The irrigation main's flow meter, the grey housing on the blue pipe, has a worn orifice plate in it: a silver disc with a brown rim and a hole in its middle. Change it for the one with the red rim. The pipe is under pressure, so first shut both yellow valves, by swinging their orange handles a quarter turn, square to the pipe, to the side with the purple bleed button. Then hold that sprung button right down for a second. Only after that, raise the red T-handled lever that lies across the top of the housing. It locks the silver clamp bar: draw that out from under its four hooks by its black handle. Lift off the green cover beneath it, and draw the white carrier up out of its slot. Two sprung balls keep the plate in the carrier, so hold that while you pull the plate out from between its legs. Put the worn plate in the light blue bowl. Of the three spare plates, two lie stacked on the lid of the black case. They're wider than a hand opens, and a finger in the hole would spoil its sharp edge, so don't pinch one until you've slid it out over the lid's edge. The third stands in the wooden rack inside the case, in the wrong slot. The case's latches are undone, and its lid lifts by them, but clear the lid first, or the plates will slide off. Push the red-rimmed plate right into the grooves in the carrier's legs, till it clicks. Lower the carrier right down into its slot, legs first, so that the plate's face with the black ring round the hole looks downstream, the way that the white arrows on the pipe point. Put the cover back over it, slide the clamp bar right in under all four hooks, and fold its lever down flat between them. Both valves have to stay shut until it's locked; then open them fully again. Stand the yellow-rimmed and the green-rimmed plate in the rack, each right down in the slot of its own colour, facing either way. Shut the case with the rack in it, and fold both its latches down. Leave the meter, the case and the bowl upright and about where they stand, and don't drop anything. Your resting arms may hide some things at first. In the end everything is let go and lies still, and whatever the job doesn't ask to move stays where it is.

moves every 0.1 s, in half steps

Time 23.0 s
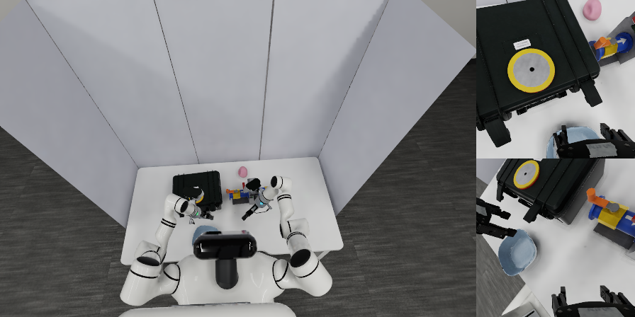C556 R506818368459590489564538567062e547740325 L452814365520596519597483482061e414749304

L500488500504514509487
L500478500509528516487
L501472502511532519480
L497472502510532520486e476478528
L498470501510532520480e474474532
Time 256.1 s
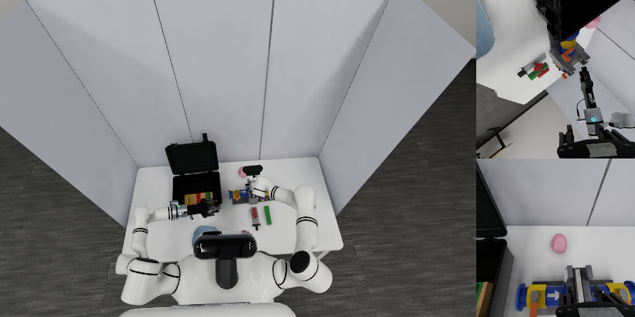C556 R513808410494586550599500512041e558713341 L470779366594525525494442581043e400748294

R504494499
hold
hold
hold
R499502488497500500500e506504498
R497502462494498499500e520516490
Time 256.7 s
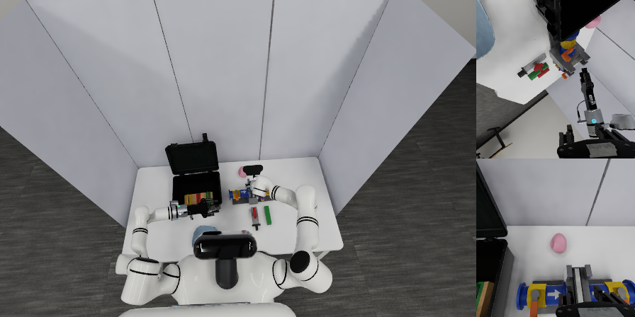C556 R513807408494587549599500512041e559714340 L470779366594525525494442581043e400748294

R501496440492496499500e537528480
R511480437494496499500e547536473
R527464453e551536468
R535460470503502498500e542532469
R530472483505504496500e526520478
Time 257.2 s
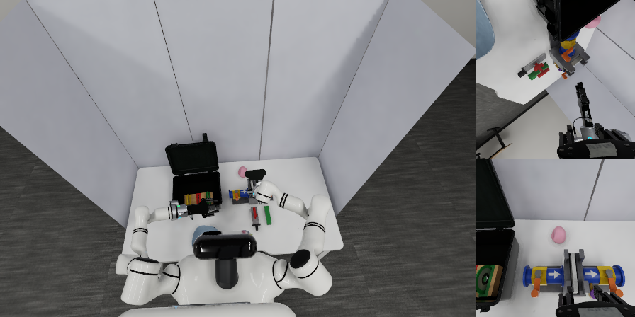C556 R516799397494587548599500513041e569721334 L470779366594525525494442581043e400748294

R516490491e510508490
R503500498
hold
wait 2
R512518499e507510490
R540562493501506502500e521534467
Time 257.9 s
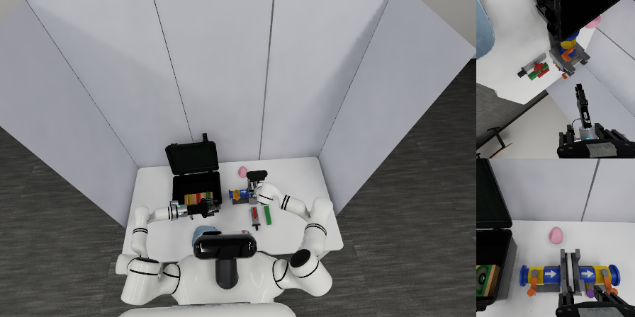C556 R519801397494586550599499513041e571724331 L470779366594525525494442581043e400748294

R572614472503508500500e537560438
R585648440e542574412
R571650414e537572401
R549626405497498502500e525556409
R523580426495496504500e516534437
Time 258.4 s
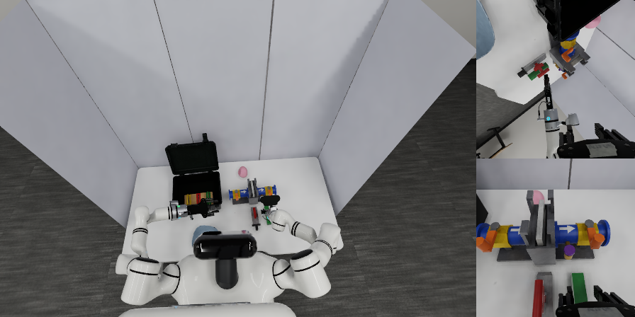C556 R535833380495586550599499511041e579738313 L470779366594525525494442581043e400748294

R508532467e506514471
R500506493
hold
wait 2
R498508507
R497514512
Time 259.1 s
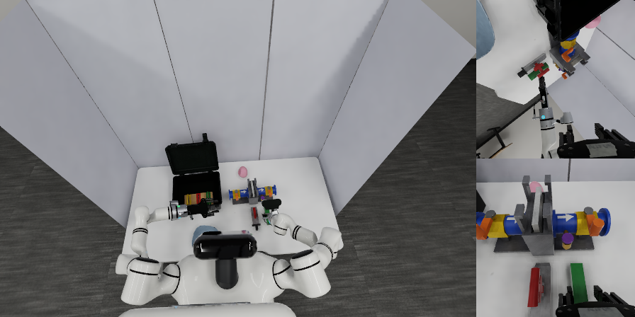C556 R536837379494587550599500512041e579740310 L470779366594525525494442581043e400748294

R495518511
R492520509
R495514504
R495512504
R498514501
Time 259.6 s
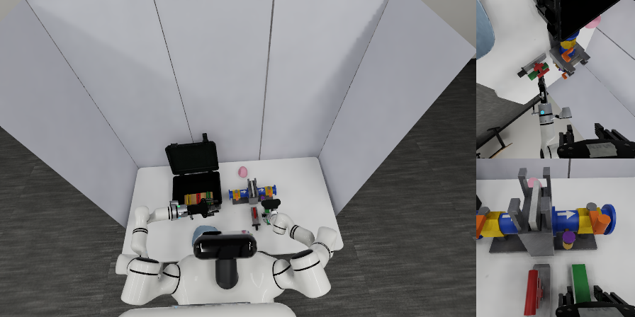C556 R536841380494587549599500511041e576742310 L470779366594525525494442581043e400748294

R497514500
R497514500
R497514500
R497508500
R497502500
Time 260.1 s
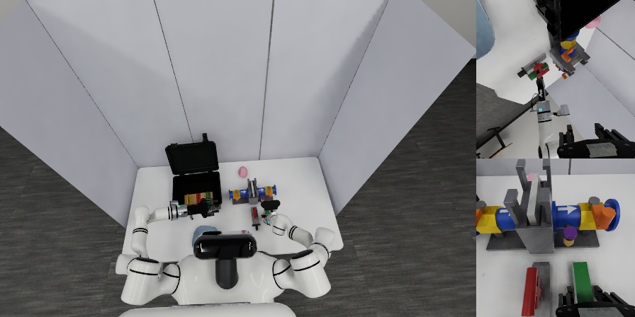C556 R536844380494587549599500511041e575743310 L470779366594525525494442581043e400748294

hold
R498500501500500500460
R500500500500500500460
R498500501500500500472
R497500500500500500476
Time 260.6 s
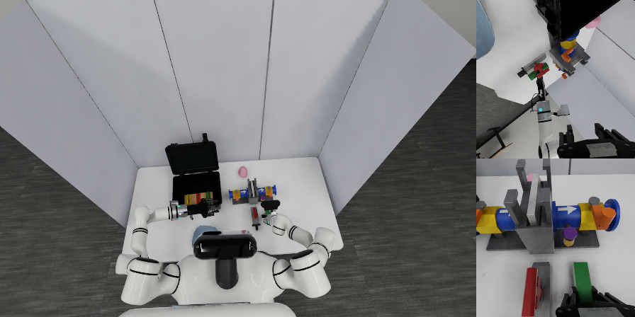C556 R536843380494587549599500511025e575743310 L470779366594525525494442581043e400748294

R499500498500500500476
R500500500500500500476
R500492500
R500484500
R501480502
R504480502
R504480502
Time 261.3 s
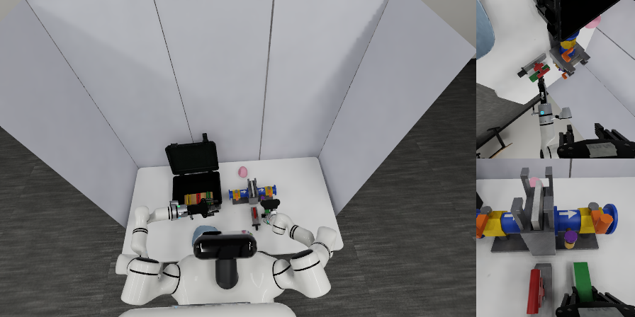C556 R535840380494587549599500512025e576741311 L470779366594525525494442581043e400748294

R504478502
R504486502
R502496503
hold
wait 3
R494492502e499496506
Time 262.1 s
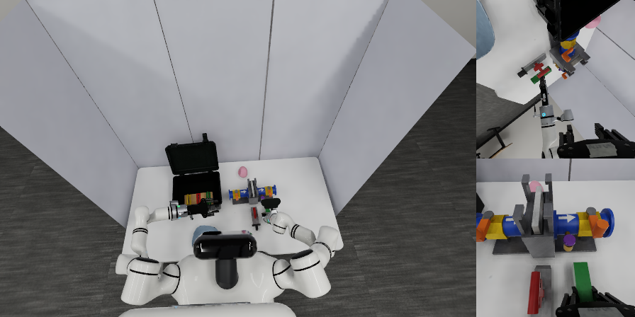C556 R535838380494587549599500511025e577740312 L470779366594525525494442581043e400748294

R478472504e498486521
R458446506e495472544
R449426505502498496490e488458561
R456414498503498490490e482448570
R470408490502498486490e478440571
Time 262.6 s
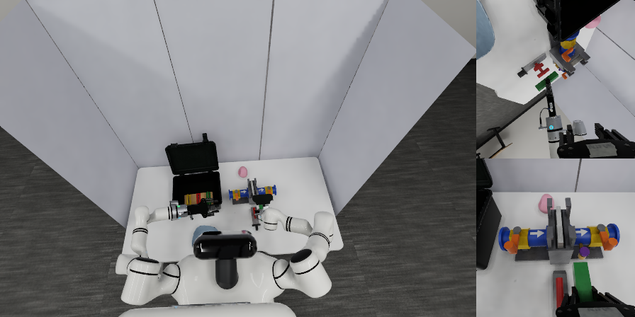C556 R525822378498587549599497510025e575732323 L470779366594525525494442581043e400748294

R488410487505498484490e476438565
R503418488507498482490e477440554
R511432492507498485490e482450540
R510456497506498491490e489468523
R507482500e497486510
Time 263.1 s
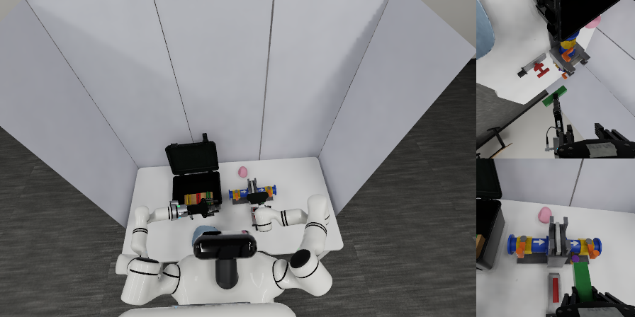C556 R525807375507585553598486511025e570720334 L470779366594525525494442581043e400748294

R503496500
hold
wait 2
R501498504e498498501
R495498521502500499490e491500504
R488496544505500496490e480502507
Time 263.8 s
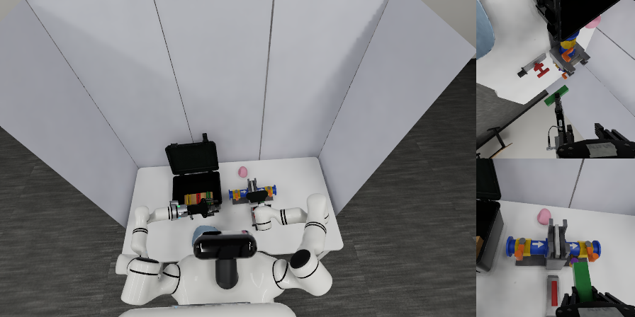C556 R525806379508584554598484511025e569720335 L470779366594525525494442581043e400748294

R478494558506498495490e470506510
R471492566505498496490e463508510
R469492572505500496490e458508511
R469494572504500495490e451508511
R468496568502500496490e447506509
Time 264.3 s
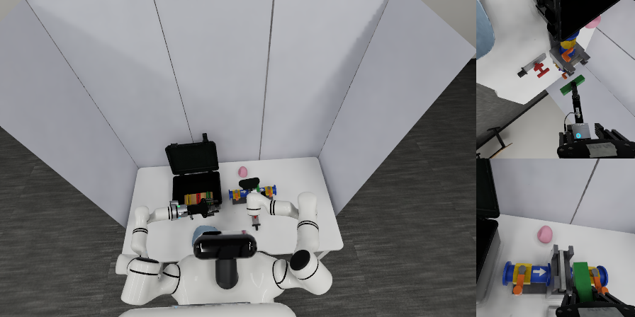C556 R519804397512581557597478511025e559721337 L470779366594525525494442581043e400748294

R471496561499502496490e446506507
R475500553e446506505
R476506542496500498490e450504502
R482508530495500496490e453504500
R485510521495500496490e456504500
